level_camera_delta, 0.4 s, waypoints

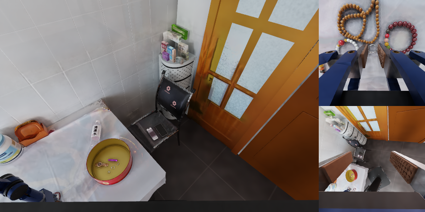R 510 253 222, -1 84 55, 76 36 -54, 75. L -571 998 146, 0 100 0, -60 0 80, 20. Base. Camera 1013, -1 75 66, 100 1 0

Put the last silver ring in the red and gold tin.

R500500500500500500500 L500500499500500500496 B500500500
